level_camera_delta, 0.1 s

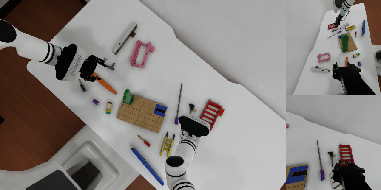R 238 801 -10, 44 80 41, 86 -26 -44, 23. L -157 679 175, 49 87 -1, -48 26 -83, 49. Camera 843, 0 99 13, 100 0 0

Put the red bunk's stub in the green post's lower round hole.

R502505499498501501501 L500500500500500500501
